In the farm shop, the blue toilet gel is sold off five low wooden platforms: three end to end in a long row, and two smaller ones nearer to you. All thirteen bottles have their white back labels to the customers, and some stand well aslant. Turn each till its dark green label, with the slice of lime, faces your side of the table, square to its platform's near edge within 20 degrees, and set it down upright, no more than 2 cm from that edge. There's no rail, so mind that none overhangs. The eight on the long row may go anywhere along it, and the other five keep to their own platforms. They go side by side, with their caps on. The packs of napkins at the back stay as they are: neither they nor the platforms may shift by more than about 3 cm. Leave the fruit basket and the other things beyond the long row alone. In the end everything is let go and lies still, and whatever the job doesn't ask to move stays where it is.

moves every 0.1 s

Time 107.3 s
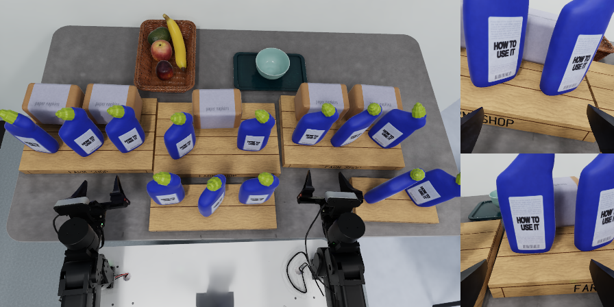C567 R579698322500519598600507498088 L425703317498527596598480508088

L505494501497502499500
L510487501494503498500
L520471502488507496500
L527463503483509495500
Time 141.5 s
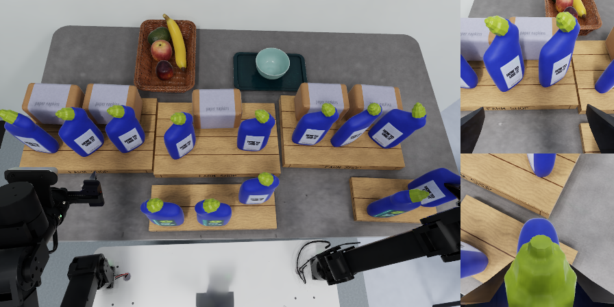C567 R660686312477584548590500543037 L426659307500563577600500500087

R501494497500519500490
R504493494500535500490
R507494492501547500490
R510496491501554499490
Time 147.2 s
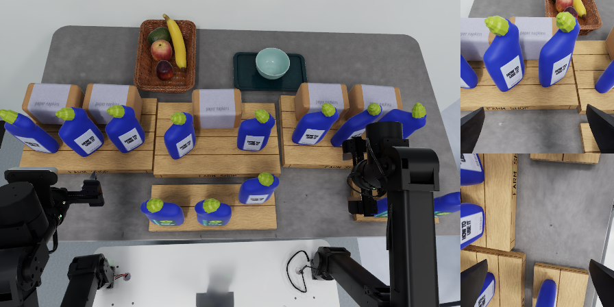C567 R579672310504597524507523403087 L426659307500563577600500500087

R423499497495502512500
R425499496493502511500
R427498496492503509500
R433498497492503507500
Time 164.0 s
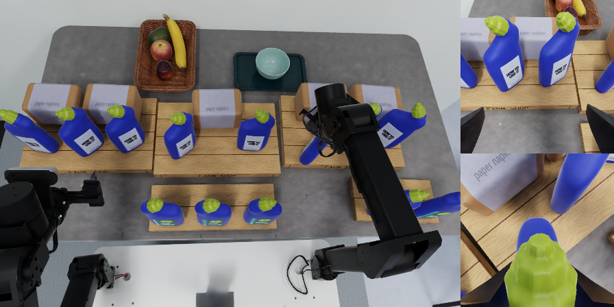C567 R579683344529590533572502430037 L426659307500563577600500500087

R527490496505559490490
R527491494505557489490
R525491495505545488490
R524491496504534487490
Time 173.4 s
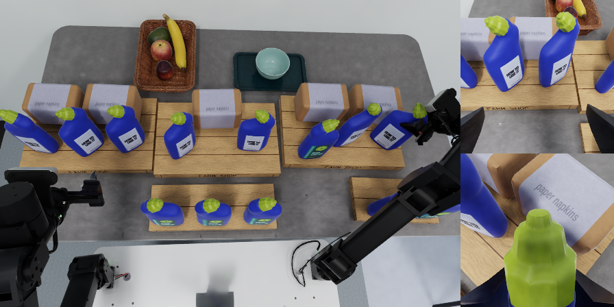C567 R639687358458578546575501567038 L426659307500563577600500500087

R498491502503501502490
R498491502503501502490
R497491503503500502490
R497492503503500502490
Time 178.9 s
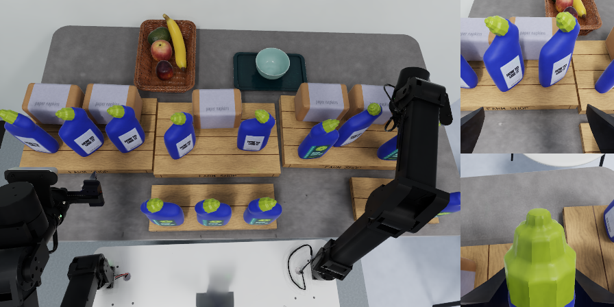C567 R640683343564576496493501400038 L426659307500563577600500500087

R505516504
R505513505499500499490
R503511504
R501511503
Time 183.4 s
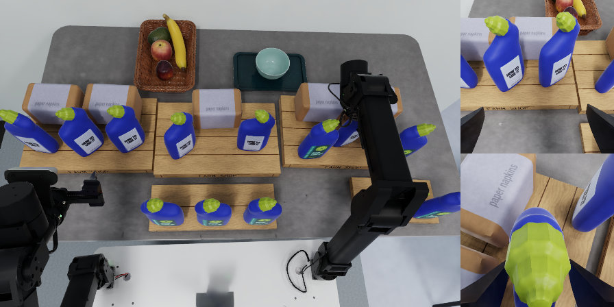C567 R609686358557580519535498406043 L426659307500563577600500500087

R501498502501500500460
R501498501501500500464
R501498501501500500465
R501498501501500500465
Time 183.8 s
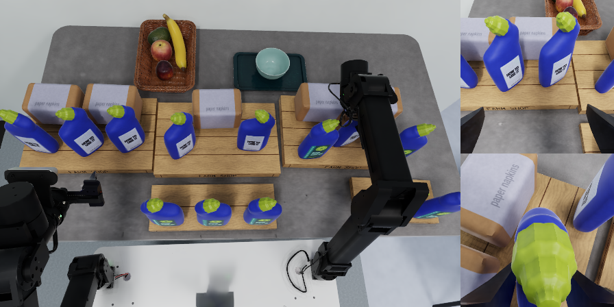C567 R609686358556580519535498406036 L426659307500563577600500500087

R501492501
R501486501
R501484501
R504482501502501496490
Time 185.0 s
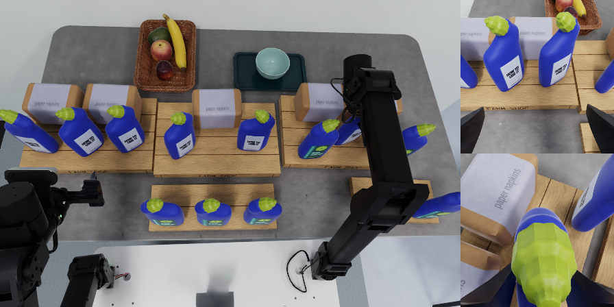C567 R608682358555581519536497407036 L426659307500563577600500500087

R503497501
R501498500
hold
hold
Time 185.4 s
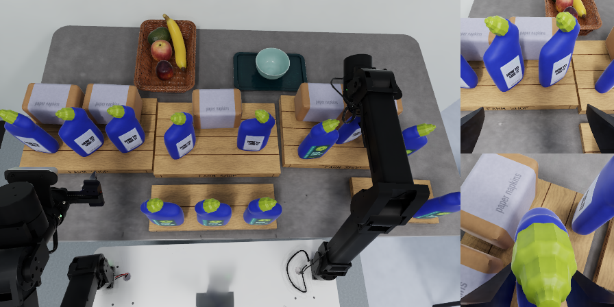C567 R609681359556580520535498407036 L426659307500563577600500500087

hold
hold
R499497494500495500490
R496494487500489500490
R490489475500478501490
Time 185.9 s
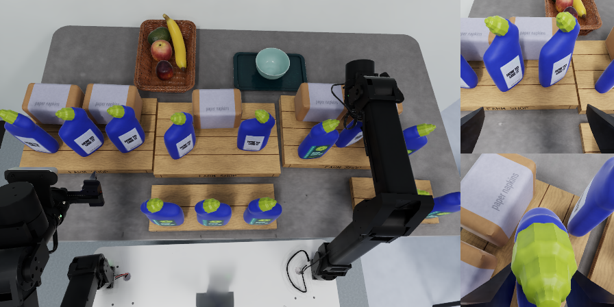C567 R608679354556579524543497410036 L426659307500563577600500500087

R484487469500470502490
R473489465500463502490
R466491465501459502490
R454495468501457503490
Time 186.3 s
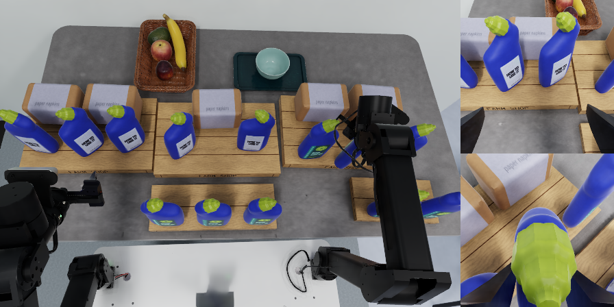C567 R601675337541580544576496436036 L426659307500563577600500500087

R446496472501456503490
R440497481502456504490
R439498485502457504490
R437498493501458504490
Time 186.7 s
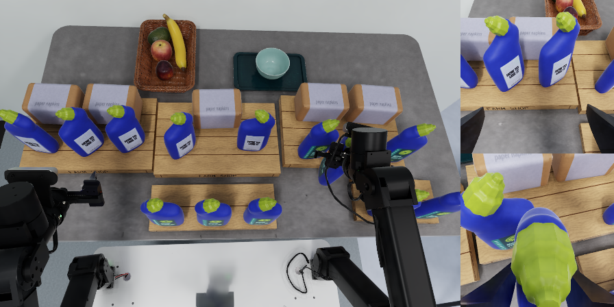C567 R585674327518580558597496475036 L426659307500563577600500500087

R435498498501458504490
R429497505502456505490
R423497510502453505490
R418495514502451506490
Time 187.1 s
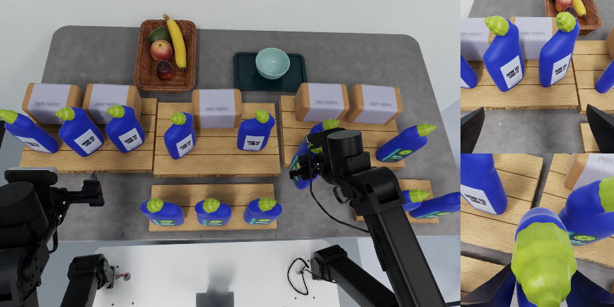C567 R560676326486582555594494533036 L426659307500563577600500500087

R417492515502450507490
R417490514503450507490
R416490513502449508490
R416493512501449508490
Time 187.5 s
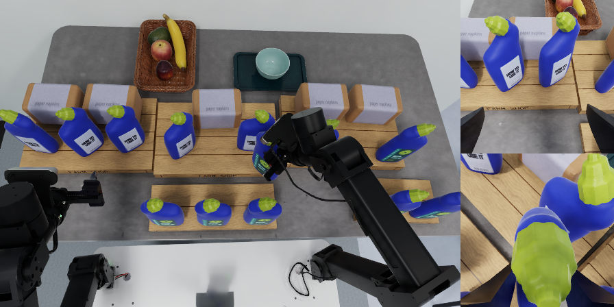C567 R537676331462583541567495574036 L426659307500563577600500500087

R416495510500448508490
R426498508500452508490
R436501505498457509490
R453501501497467509490
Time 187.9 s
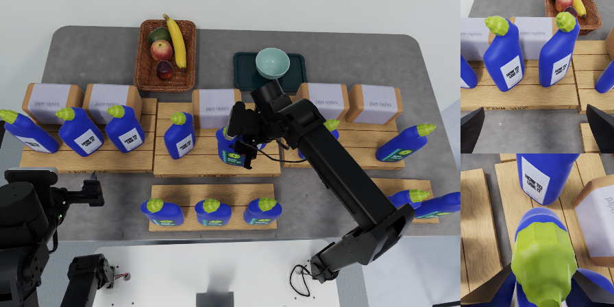C567 R512680338448584514516494599036 L426659307500563577600500500087

R464501498496474509490
R476495492495484510490
R481492490495490510490
R484489488495493511490
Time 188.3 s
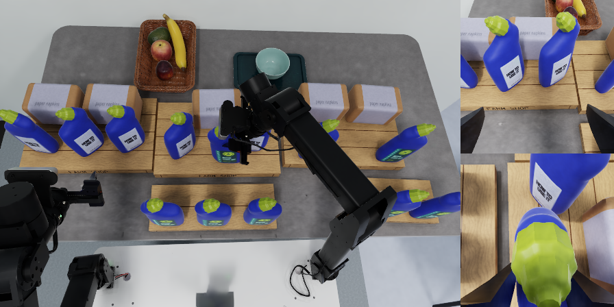C567 R509682339448585507503494600036 L426659307500563577600500500087

R483490489495494511490
R484491490495495511490
R484490490495495511490
R485491490495495510490
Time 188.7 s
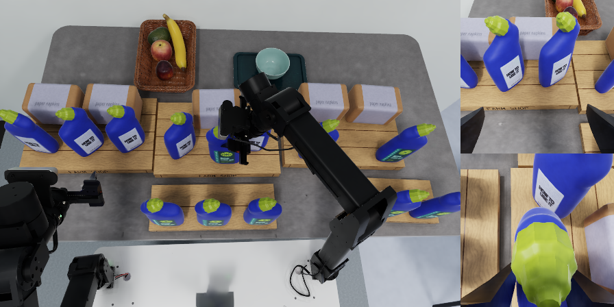C567 R507681338445584505501495600036 L426659307500563577600500500087

R488493491496496509490
R491494493496497507490
R493496495497498505490
R496497496498499503490
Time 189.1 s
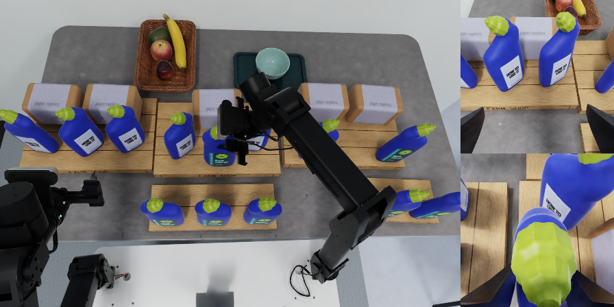C567 R505679337441580501499497600036 L426659307500563577600500500087

R499499498
hold
hold
hold
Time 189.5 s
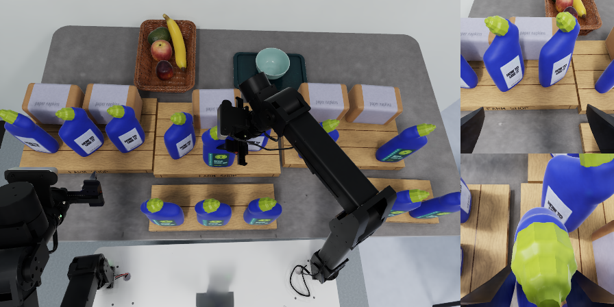C567 R504679336440580501498498600036 L426659307500563577600500500087

hold
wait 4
R499505502501500499490
R498511504
R498514504
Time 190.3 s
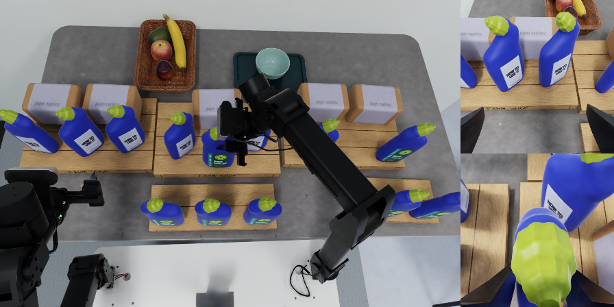C567 R504681337440580501498498600036 L426659307500563577600500500087

R499514503
R500514502
R500513501
R502513501500500497490
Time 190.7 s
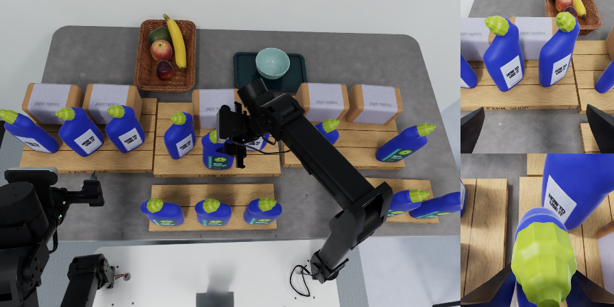C567 R504686337440580500498499600036 L426659307500563577600500500087

R504513500499500495490
R505512500499500495540
R505511500499501495540
R504508500500501496540
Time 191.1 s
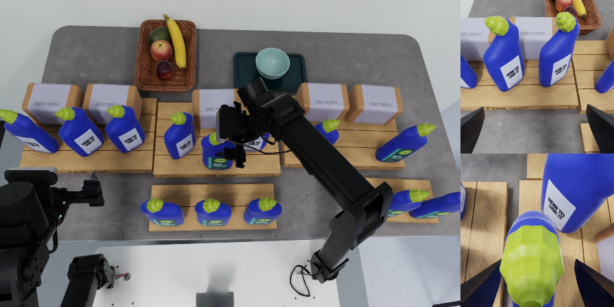C567 R503685337439579500498498600061 L426659307500563577600500500087

R505506500500501496526
R509498502502500493512
R513492503503500490505
R524485509504500484500
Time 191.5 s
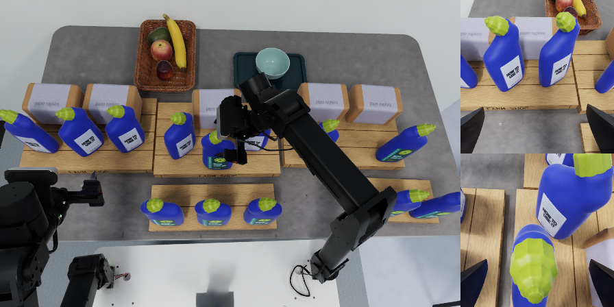C567 R503679338437578503497493600087 L426659307500563577600500500087

R533484514504501479500
R550486520502505481500
R563489523499507484500
R568495521497510488500
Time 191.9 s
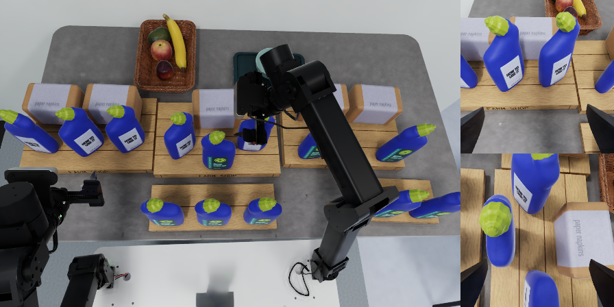C567 R518665348447584513501486599087 L426659307500563577600500500087

R565500514495511490500
R550504507495509492500
R537507504495506494500
R521511500495503494500
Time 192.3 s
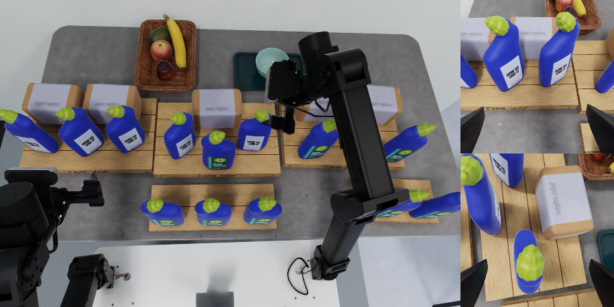C567 R533661353449584518511486598087 L426659307500563577600500500087

R512513498495501494500
R507514497495500494500
R507514497495501494500
R508514497495501494500
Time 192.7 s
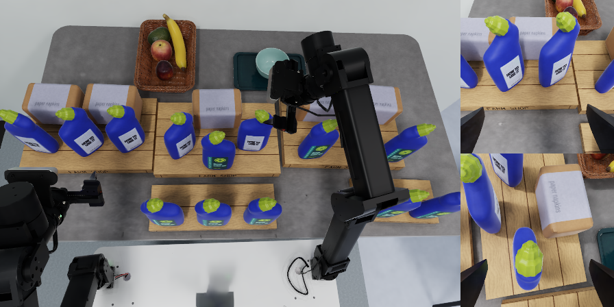C567 R534662353450585517511487598087 L426659307500563577600500500087

R508514497495501494500
R507511499497501494500
R505507500498501496500
R502503499
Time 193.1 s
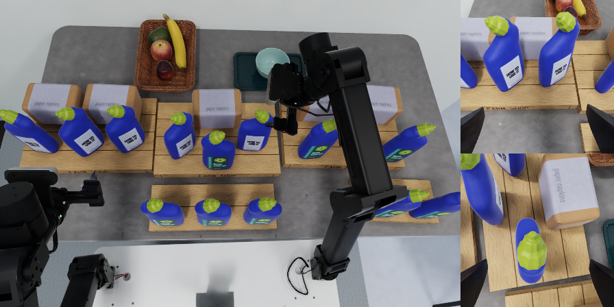C567 R536664352454587515512489599087 L426659307500563577600500500087

hold
hold
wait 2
R498511500498499497500
R496521501496499495500
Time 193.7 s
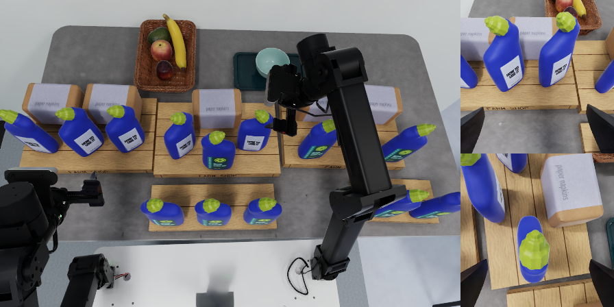C567 R535667352456589513510491599087 L426659307500563577600500500087

R493538502493498490500
R492548502491498487500
R493543502492498488475
R495533502495498491475
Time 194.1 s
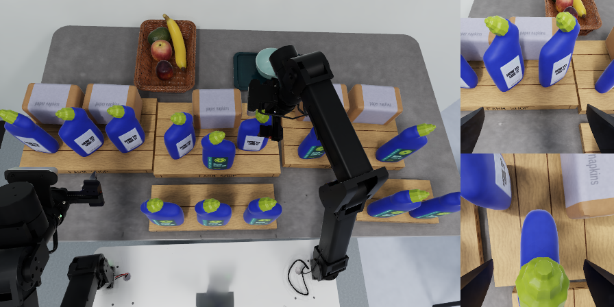C567 R532682352468595502506500600077 L426659307500563577600500500087

R498516502498499496460
R499506501499500499460
R501501501500501500460
R501500500500501500464
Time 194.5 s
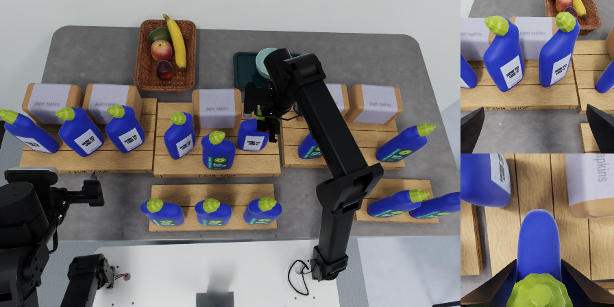C567 R532686352472596500505501600036 L426659307500563577600500500087

R501500501500501500465
R500500501500501500465
R500494500
R501488500
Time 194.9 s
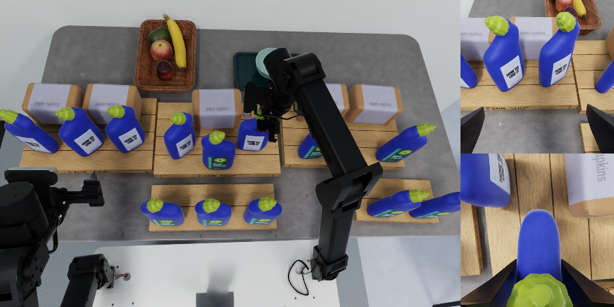C567 R532685352473596500506502600036 L426659307500563577600500500087

R501485500
R499484499
R496487499501499503490
R496492499501499503490
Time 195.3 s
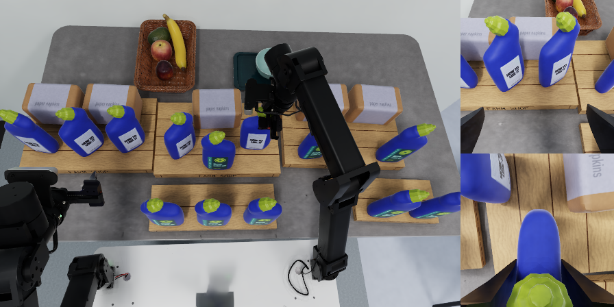C567 R533683352475597499507502600036 L426659307500563577600500500087

R496493499501499503490
R496493500501499503490
R496493499501499503490
R496493499502499503490
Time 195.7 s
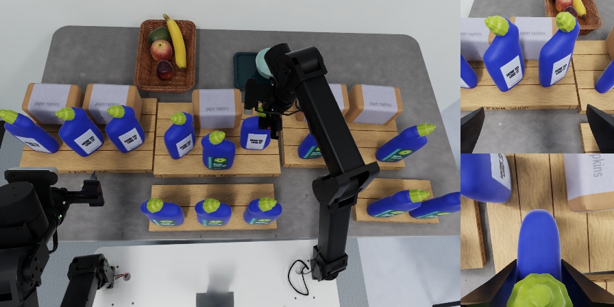C567 R533683352475597499507503600036 L426659307500563577600500500087

R496494499501499503490
R496495500
R497497500
hold
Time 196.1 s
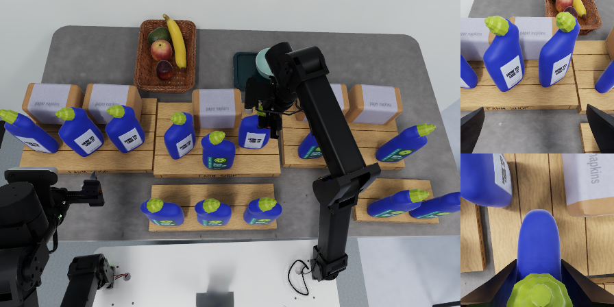C567 R532681352472596500506502600036 L426659307500563577600500500087

hold
hold
R505498495500507500490
R510496491500513500490
R521493483501527500490
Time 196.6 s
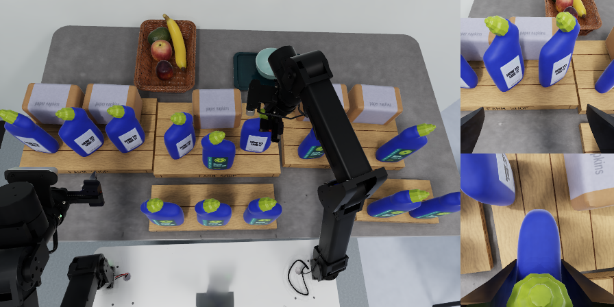C567 R534681349472596501516503599036 L426659307500563577600500500087

R530492478502537500490
R538494474502546499490
R542495473502551498490
R543497473503554498490
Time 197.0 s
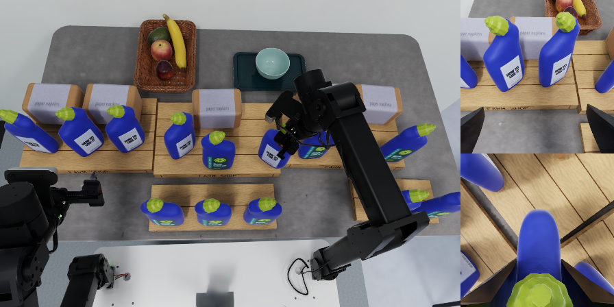C567 R548678336478596515565503576036 L426659307500563577600500500087

R544497474503555498490
R546497477503555499490
R547498479503556498490
R549498487503555497490
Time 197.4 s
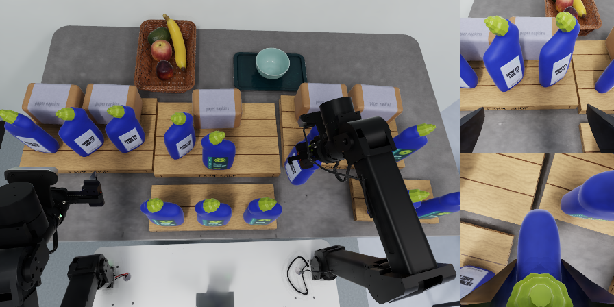C567 R564678326492596525598503520036 L426659307500563577600500500087

R550498492503554497490
R554499504503554497490
R556499511502554496490
R558499519502554495490
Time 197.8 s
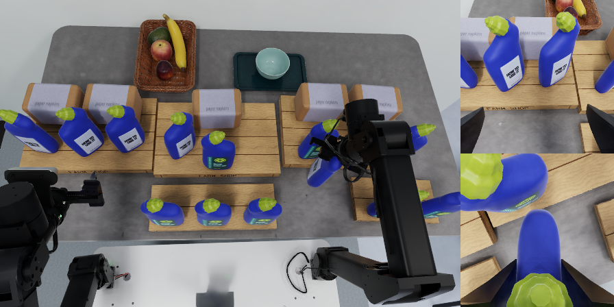C567 R579678325505597524593504463036 L426659307500563577600500500087

R558498523502553495490
R557499525502554495490
R556499525501554494490
R550501525500551494490
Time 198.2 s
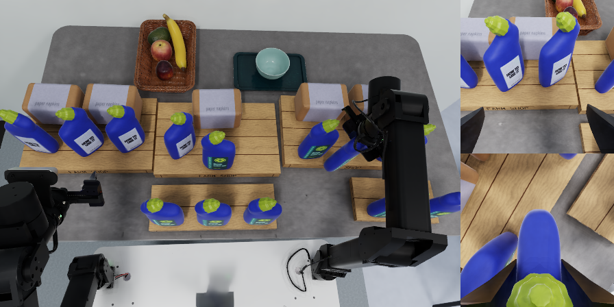C567 R598679337518597513544504410036 L426659307500563577600500500087

R544503523500548494490
R533504517499537494490
R525503511498528494490
R517500502498516493490
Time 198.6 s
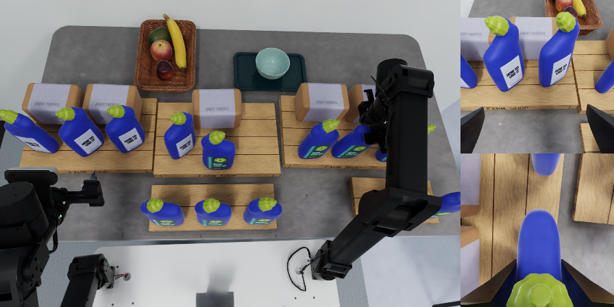C567 R606682345521598504505504400036 L426659307500563577600500500087

R514499497498508493490
R513497495498503492490
R513497495498502492490
R513497496498502492490
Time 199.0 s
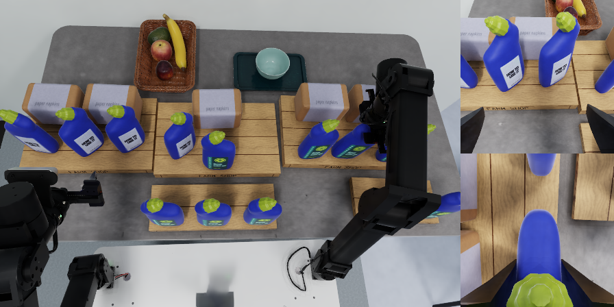C567 R606682344521598503501503400036 L426659307500563577600500500087

R513497496498502492490
R511497497498501493490
R508498498499501495490
R505499499
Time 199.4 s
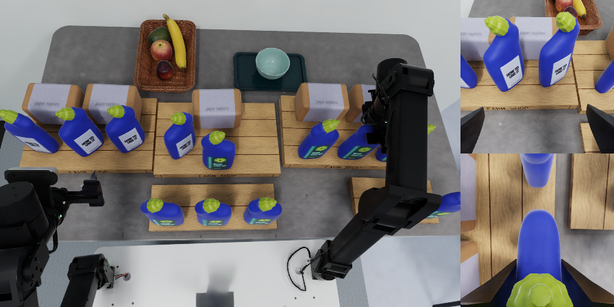C567 R608681344526597502500502400036 L426659307500563577600500500087

R502500500
R501500500
hold
hold
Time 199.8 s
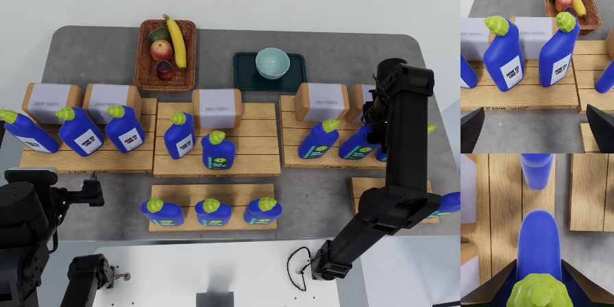C567 R609681344527596502500502400036 L426659307500563577600500500087

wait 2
R500505502499499499490 L496501509497503502500
R501509503499499498490 L492502517494507503500
R501513503 L487504534489517506500
R501514502 L484505544485526509500
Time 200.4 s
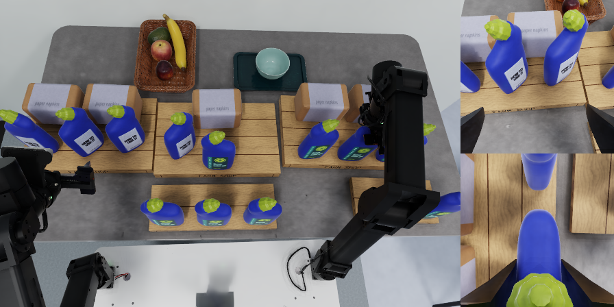C567 R609685344529596501501501400036 L420660316505572569599503490087

R500511501499500500490 L479508557483534512500
R498508500498500501490 L476510561483537513500
R498508500498500502540 L477510557485537512500
R498507500498500502540 L480510550486535510500
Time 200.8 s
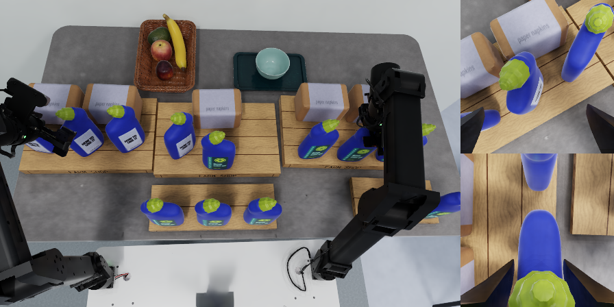C567 R609686344530595501501501400051 L409662341518586547585511449087

R498505501498500502540 L487508534490527507500
R498503500499500502526 L492508521492519504500
R494497498501494502512 L499504507495511501500
R489493497503488503505 L501503500497505500500
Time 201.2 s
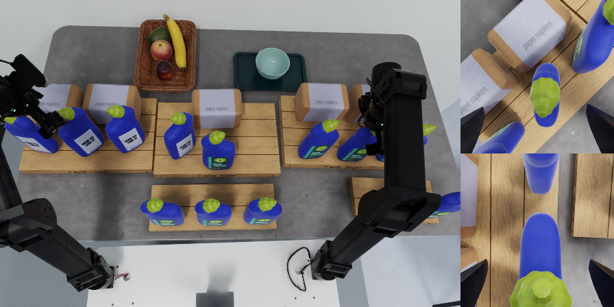C567 R609683344531595505504504400087 L405664350522591537572511431087

R480484493505475503500 L503503496498502499500
R473479489507464503500 L502502498
R468476480508456501500 L502502498
R468477473509452497500 L502502498
